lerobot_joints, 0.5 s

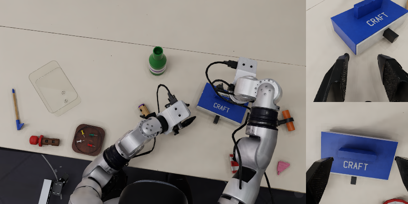R joints -85 -38 27 62 111 85 -64, 372 -188 98, 24 -3 -97, -13 -99 0, 80. L joints -33 8 -31 -12 -14 55 -13, 312 -73 51, 52 -70 -49, -80 -59 0, 36. Camera 88 7 970, 25 3 -97, 14 -99 0
{"right_j1.pos": -84.9, "right_j2.pos": -38.1, "right_j3.pos": 27.4, "right_j4.pos": 62.2, "right_j5.pos": 111.1, "right_j6.pos": 85.0, "right_j7.pos": -63.7, "right_grip.pos": 98, "left_j1.pos": -32.6, "left_j2.pos": 7.6, "left_j3.pos": -31.2, "left_j4.pos": -11.9, "left_j5.pos": -14.1, "left_j6.pos": 54.7, "left_j7.pos": -12.9, "left_grip.pos": 44}

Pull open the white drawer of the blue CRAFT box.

{"right_j1.pos": -83.5, "right_j2.pos": -33.2, "right_j3.pos": 20.5, "right_j4.pos": 66.1, "right_j5.pos": 111.8, "right_j6.pos": 79.6, "right_j7.pos": -73.1, "right_grip.pos": 100, "left_j1.pos": -32.6, "left_j2.pos": 7.5, "left_j3.pos": -31.1, "left_j4.pos": -11.8, "left_j5.pos": -14.1, "left_j6.pos": 54.7, "left_j7.pos": -12.9, "left_grip.pos": 44}
